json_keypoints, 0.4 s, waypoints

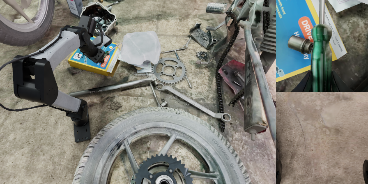R 273 -449 309, 49 -2 -87, -2 -100 1, 98. L 141 650 138, 24 35 -91, 60 -78 -15, 24. Camera 184 6 779, 12 53 -84, 97 -24 -1
{"right": {"points": [213.8, -447.1, 412.8, 274.6, -390.4, 308.1, 271.7, -508.4, 309.0]}, "left": {"points": [112.5, 607.5, 246.6, 154.0, 632.5, 134.7, 127.6, 666.7, 141.1]}}

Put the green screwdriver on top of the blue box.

{"right": {"points": [213.8, -447.1, 413.0, 274.8, -390.3, 308.3, 271.7, -508.4, 309.2]}, "left": {"points": [150.9, 641.9, 260.7, 160.0, 696.2, 153.6, 141.3, 702.6, 157.1]}}
